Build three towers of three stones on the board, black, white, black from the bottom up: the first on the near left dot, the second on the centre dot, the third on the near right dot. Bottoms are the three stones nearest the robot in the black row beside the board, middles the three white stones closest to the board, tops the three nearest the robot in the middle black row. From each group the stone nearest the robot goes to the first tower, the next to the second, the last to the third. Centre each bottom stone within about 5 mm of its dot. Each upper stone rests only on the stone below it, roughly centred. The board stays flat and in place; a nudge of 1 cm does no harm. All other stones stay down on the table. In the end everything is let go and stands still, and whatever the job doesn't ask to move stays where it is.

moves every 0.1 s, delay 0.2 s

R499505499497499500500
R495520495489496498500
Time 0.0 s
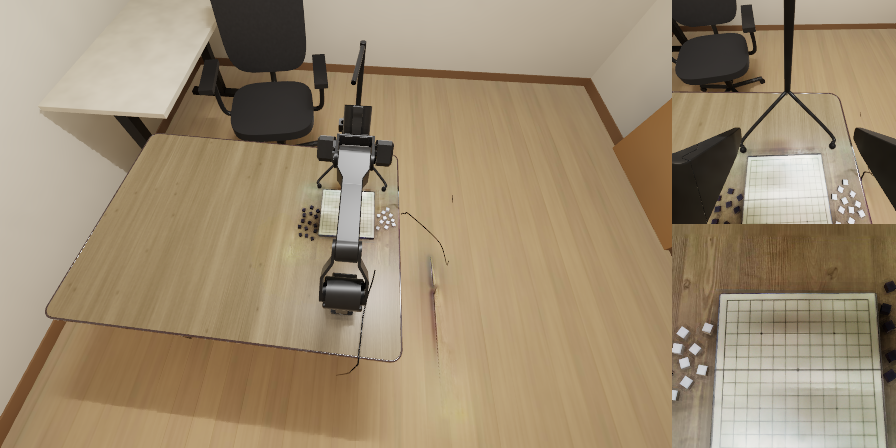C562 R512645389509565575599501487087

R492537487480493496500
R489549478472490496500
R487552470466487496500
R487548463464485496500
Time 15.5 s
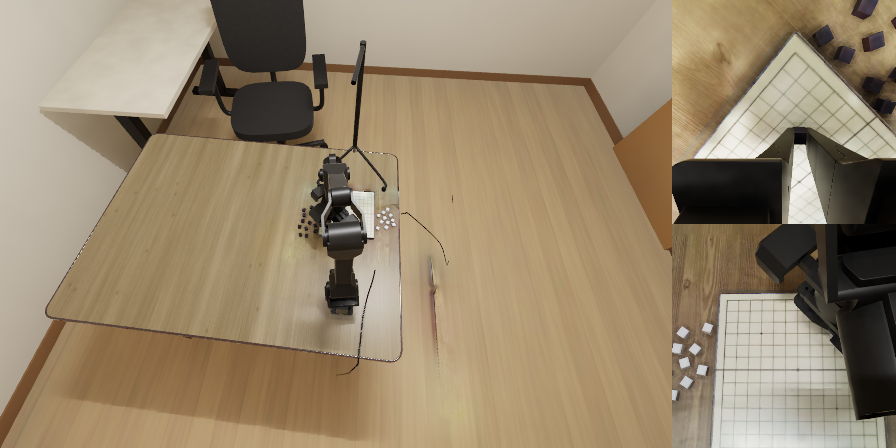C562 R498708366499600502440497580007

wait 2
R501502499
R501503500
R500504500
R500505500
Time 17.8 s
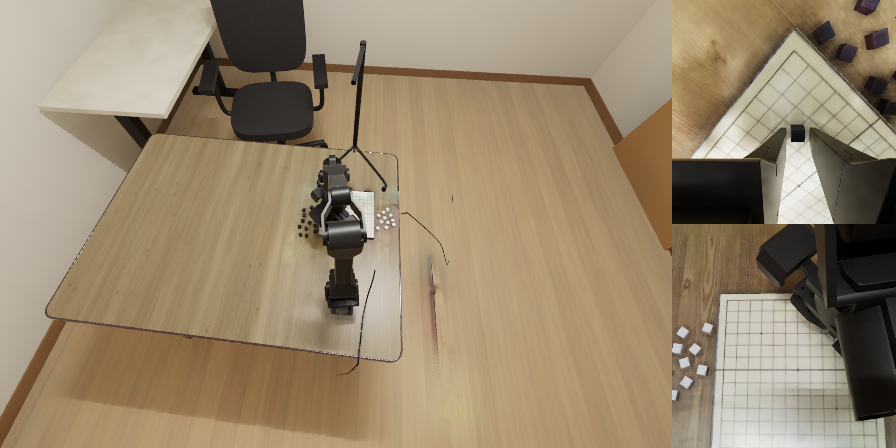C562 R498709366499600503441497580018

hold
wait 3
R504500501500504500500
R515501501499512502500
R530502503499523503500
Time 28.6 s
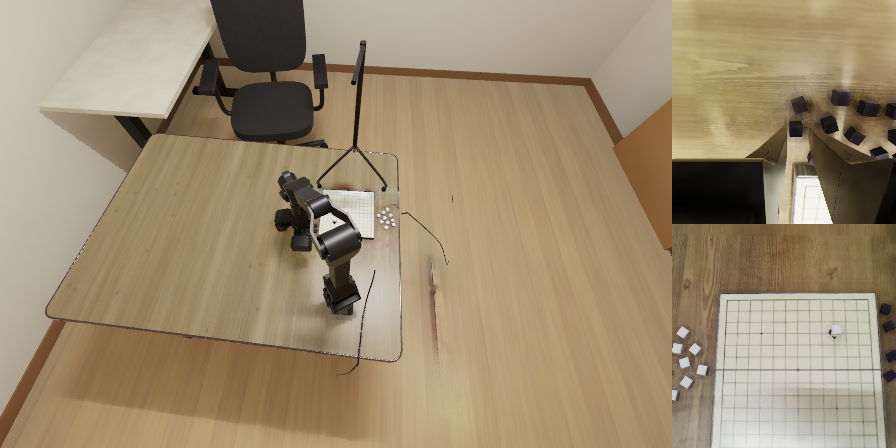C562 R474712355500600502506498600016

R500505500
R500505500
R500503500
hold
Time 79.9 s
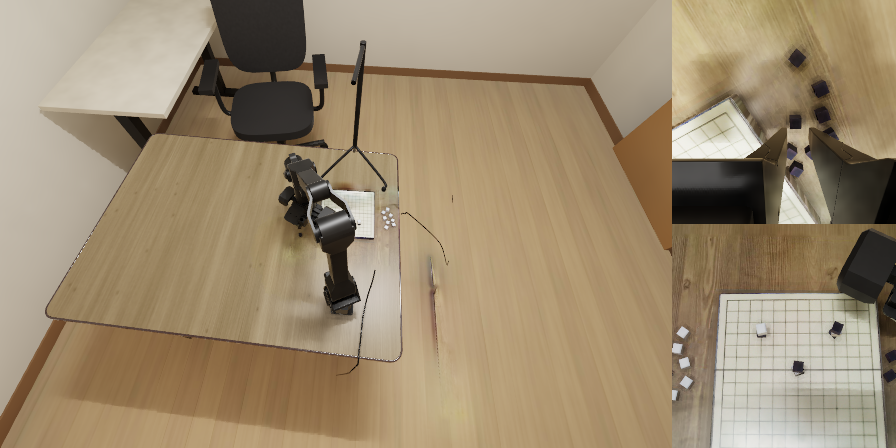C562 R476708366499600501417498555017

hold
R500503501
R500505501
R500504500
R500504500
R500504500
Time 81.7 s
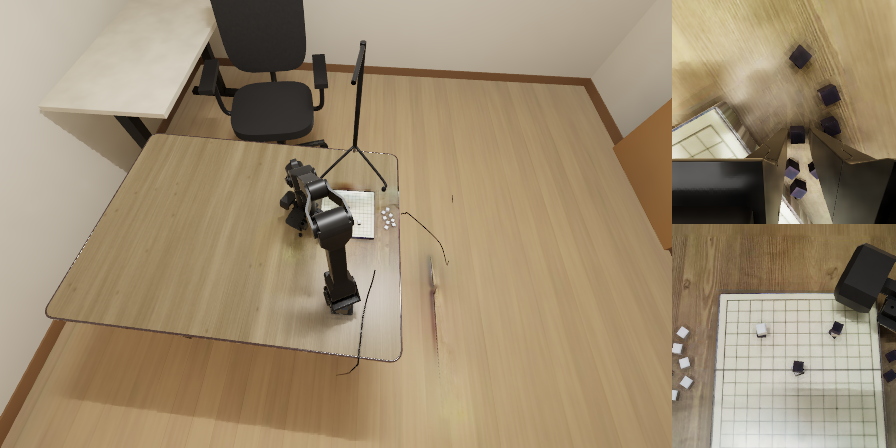C562 R476714367499600501417498555017

hold
R500501500500500500490
R501500501500500500490
hold
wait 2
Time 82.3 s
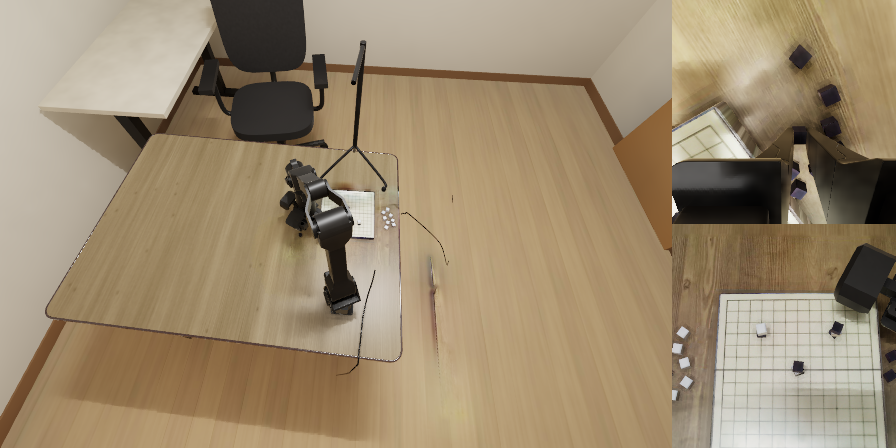C562 R476714367499600501417498555008

hold
R499494500
R500488500
R500484500
R500485499
R500485499
R500489499
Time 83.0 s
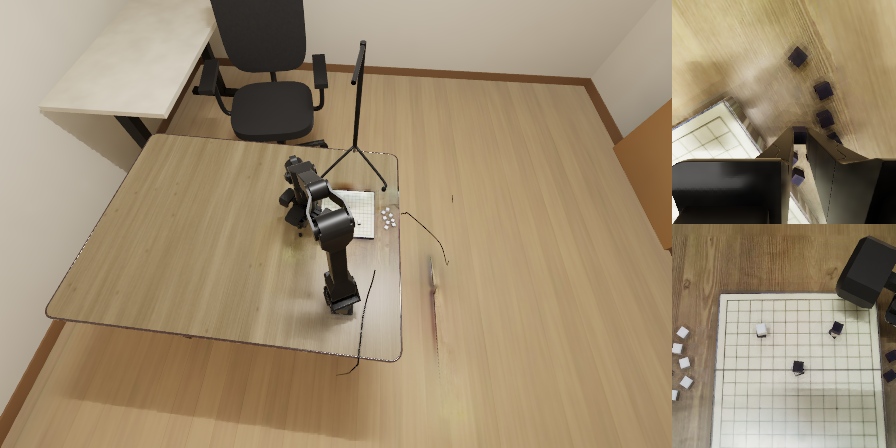C562 R476710367499600501417498555008

R501489499
R500487500
R500485500
R500485500
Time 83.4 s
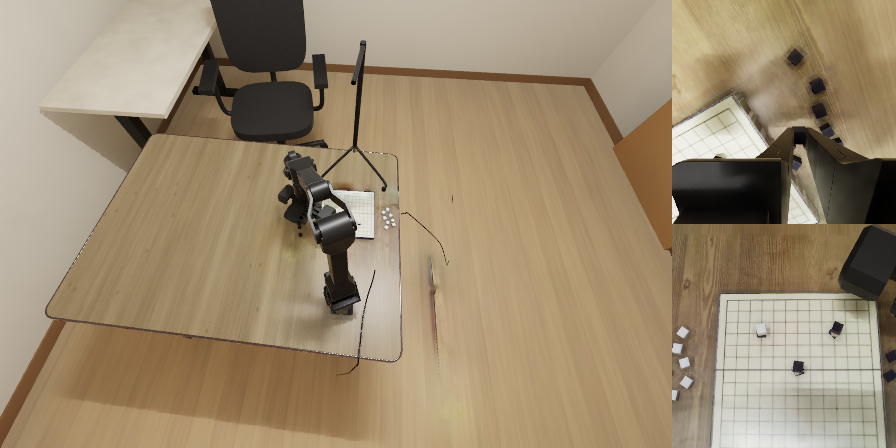C562 R476705367499600502417498555008

R500485499
R500489500
R500495499
hold
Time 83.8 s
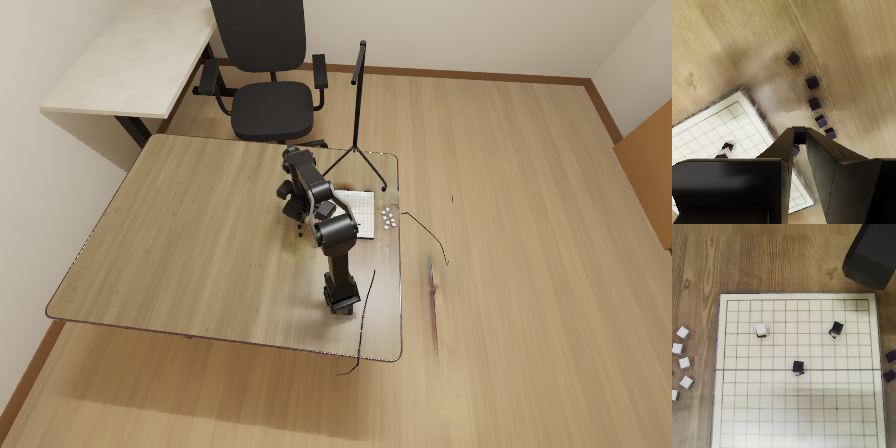C562 R476699367499600501417498555008

hold
hold
R506501501500503500500
R523503505500509500500
R543505507500517500500
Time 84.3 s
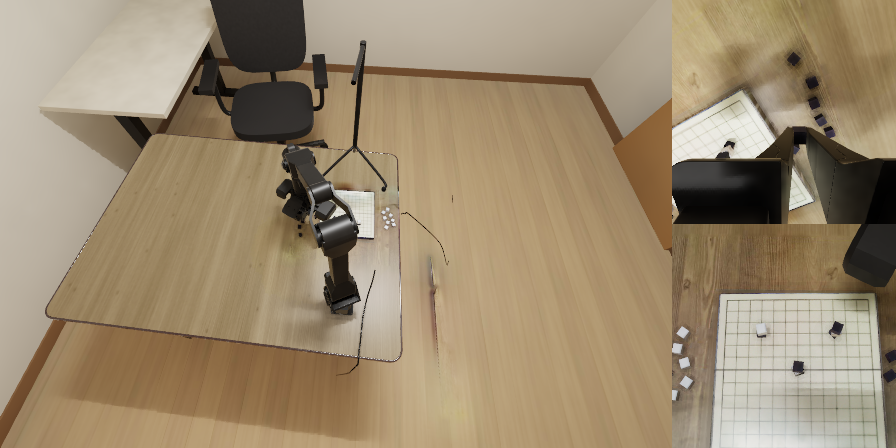C562 R477698367499600501417498555008

R559507506500523500500
R568508500500527500500
R569508494500528500500
R562508489500526500500
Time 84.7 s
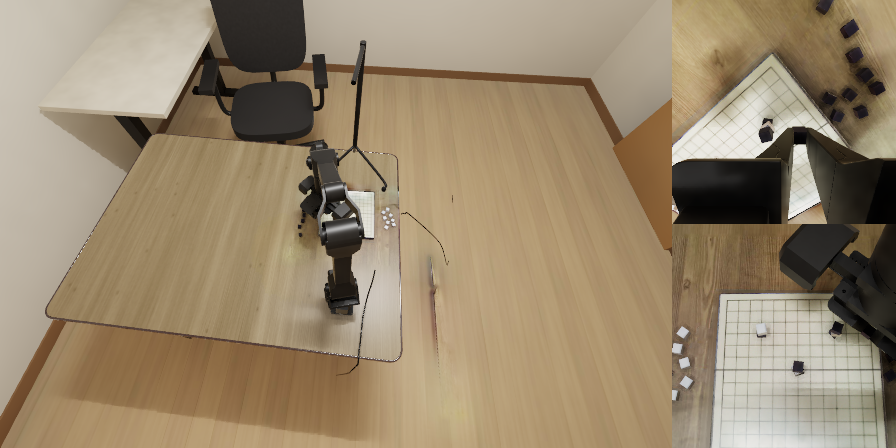C562 R494700369499600501433498574008

R549507487500521500500
R530505490500513500500
R512502495500505500500
R502500499
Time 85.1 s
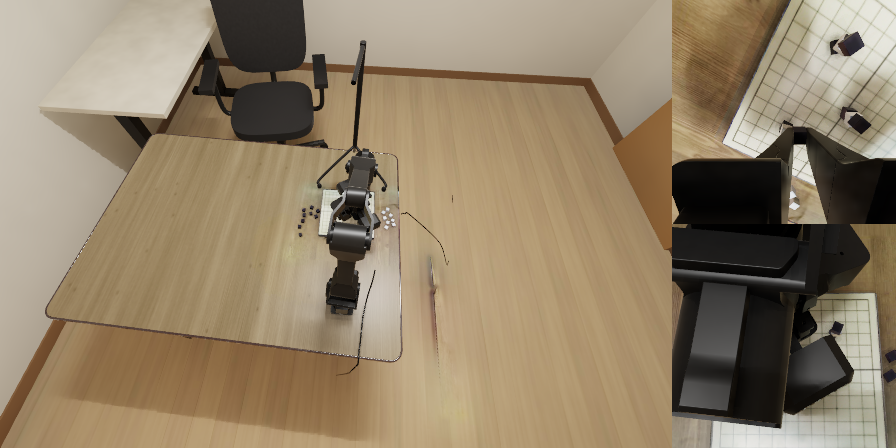C562 R517703365500600502460498592008

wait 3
R500502500
R499504500
R499503499
R500503499
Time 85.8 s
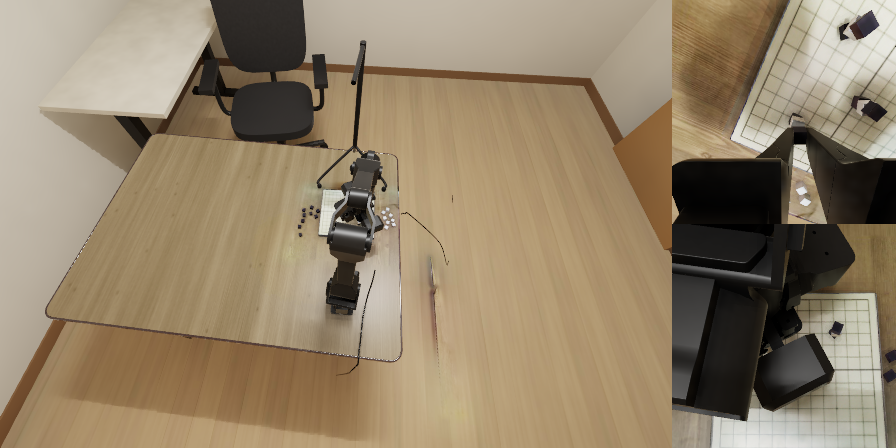C562 R518703364500600502463498593008

R500505500
R500504500
hold
hold
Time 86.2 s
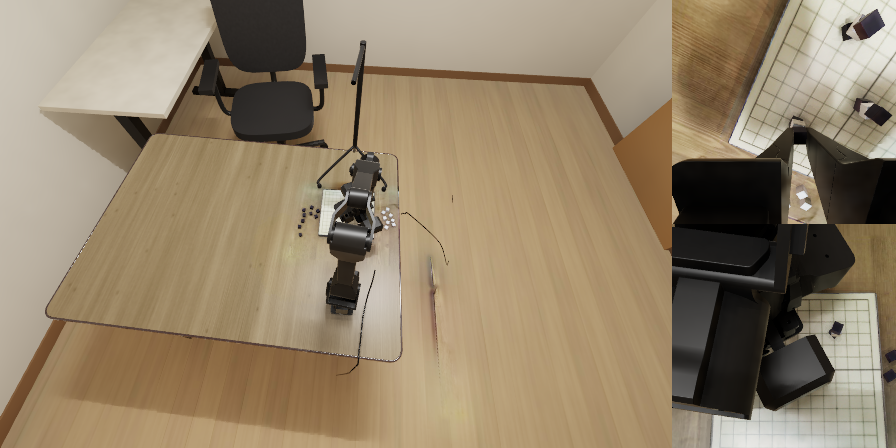C562 R518705364500600502463498593008

hold
hold
R500500500500500500523
R500500500500500500523
R500500500500500500514
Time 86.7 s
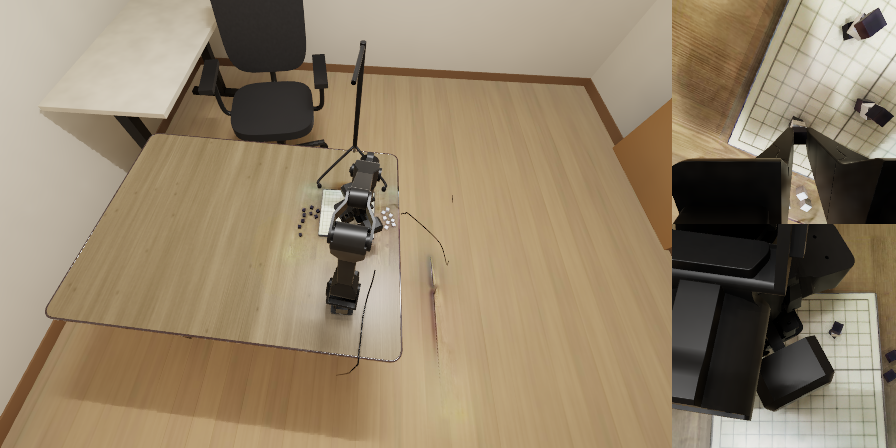C562 R518705364500600502463498593012

hold
hold
hold
hold
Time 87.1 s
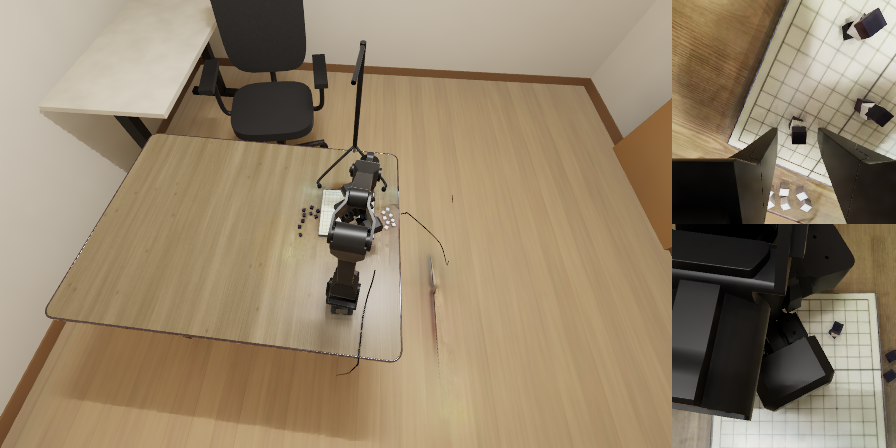C562 R518705364500600502463498593030

R500494499
R500488499
R500486501
R500492500
R500498501
hold
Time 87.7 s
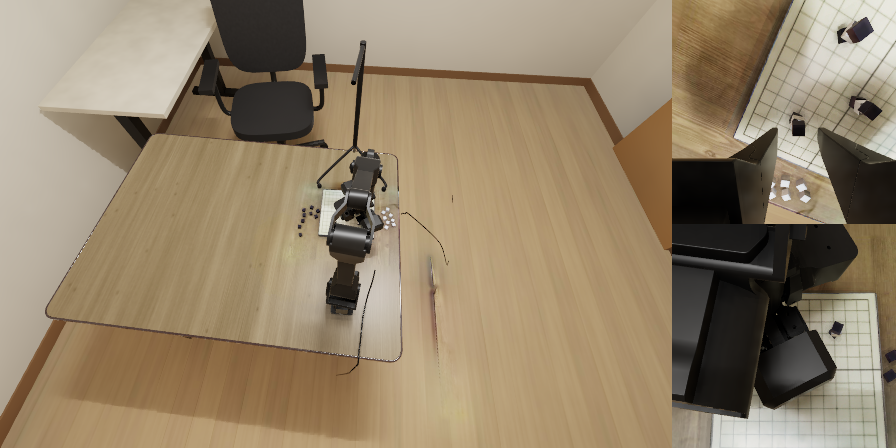C562 R518701364500600502463498593030

hold
R500496502500502500500
R497486506500508500500
R495476510500516501500
R494470510500520501500
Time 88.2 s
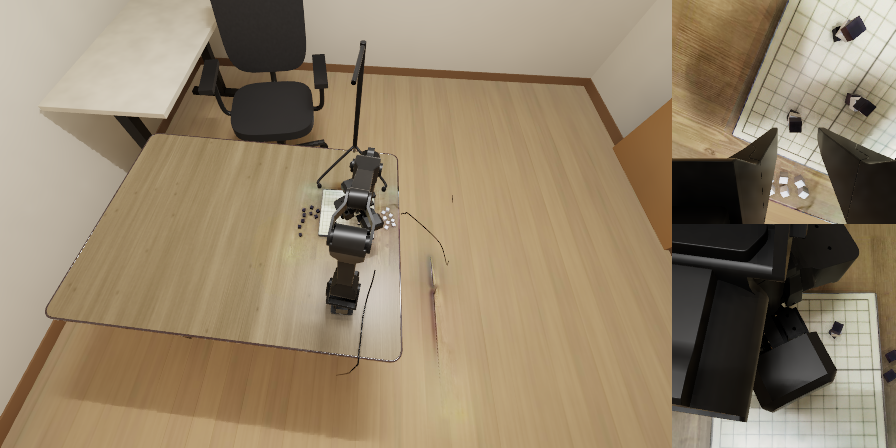C562 R518700365500600502465498594030

R494472509500519501500
R495481505500513500500
R498492502500506500500
hold
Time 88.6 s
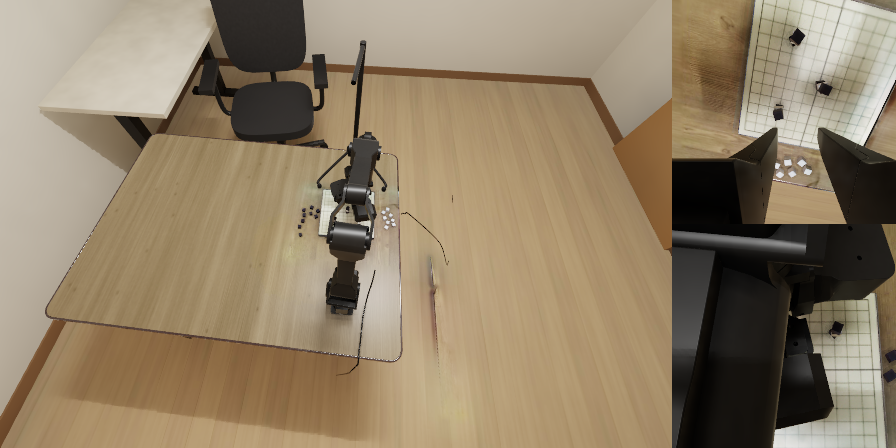C562 R516689369500600502489498599030

hold
hold
hold
hold
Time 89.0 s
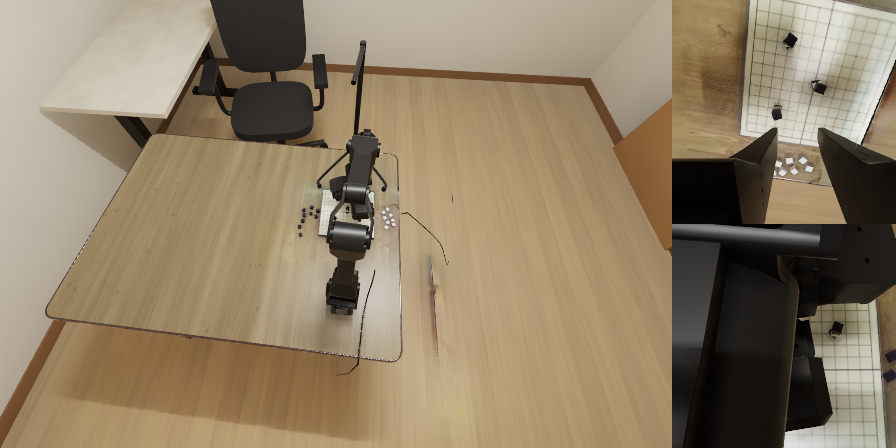C562 R515688369500600502492498600030

hold
hold
hold
hold
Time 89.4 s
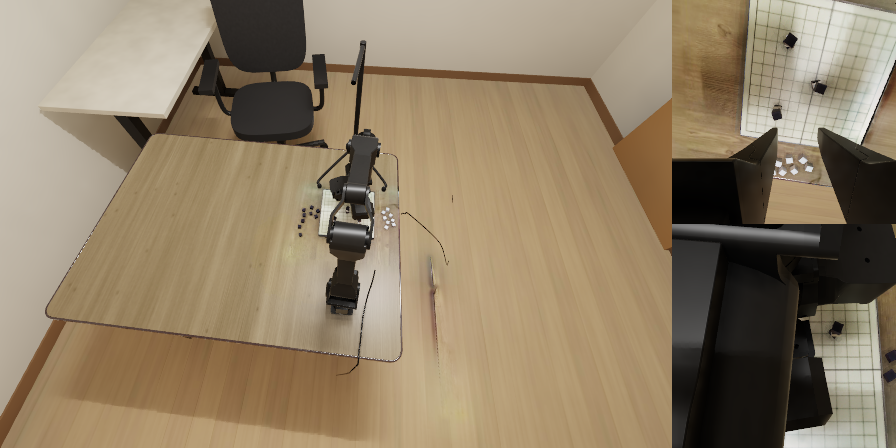C562 R515688369500600502492498600030

hold
hold
hold
hold
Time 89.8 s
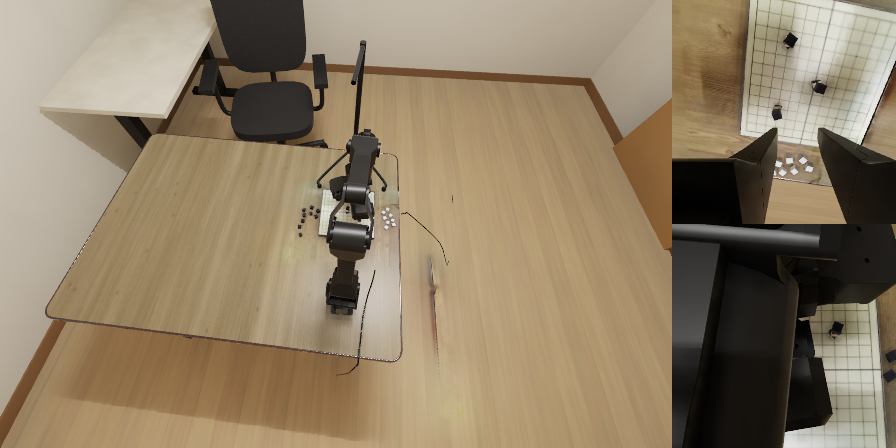C562 R515688369500600502492498600030

hold
hold
hold
hold
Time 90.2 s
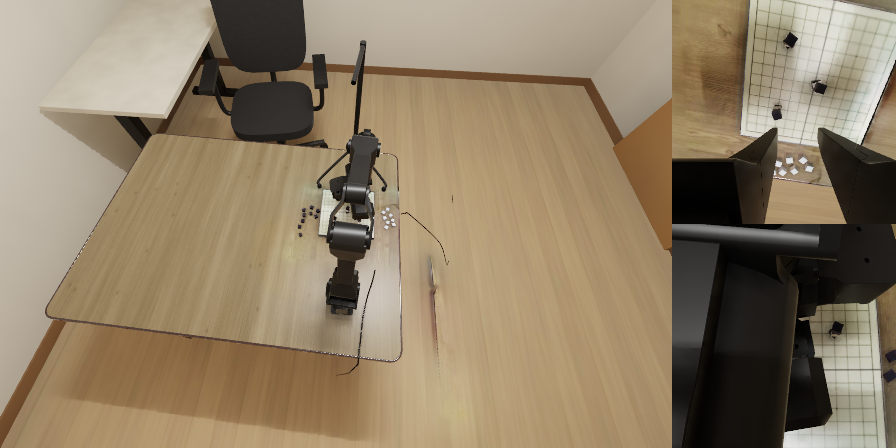C562 R515688369500600502492498600030

done
